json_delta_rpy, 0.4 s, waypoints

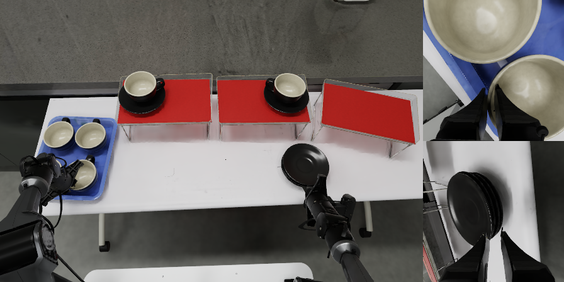R 279 -347 93, 66 -13 -74, -72 15 -67, 15. L 324 412 63, 14 11 -98, 82 -58 5, 8. Camera 1 0 936, 48 -5 -88, -4 -100 3

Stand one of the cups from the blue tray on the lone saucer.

{"right": {"position": {"x": 10.6, "y": 0.2, "z": -5.8}, "rotation": {"roll": -0.2, "pitch": 0.3, "yaw": 0.5}}, "left": {"position": {"x": -0.8, "y": -0.2, "z": -0.1}, "rotation": {"roll": -0.2, "pitch": -0.4, "yaw": -0.3}, "grip": 0.00}}
